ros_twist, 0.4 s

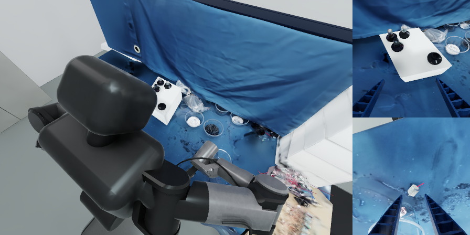R 261 -243 70, 13 -4 -99, 26 97 0, 44. L 335 322 255, 79 -19 -58, -24 -97 0, 101. Camera -14 -255 945, 45 32 -83, 58 -81 0

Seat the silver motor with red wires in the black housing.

right_twist: {linear: {x: 0.017, y: -0.003, z: -0.035}, angular: {x: 0.00, y: 0.00, z: -0.38}}
right_gripper: {position: 0.044}
left_twist: {linear: {x: 0.000, y: 0.000, z: 0.000}, angular: {x: 0.00, y: 0.00, z: 0.00}}
left_gripper: {position: 0.101}
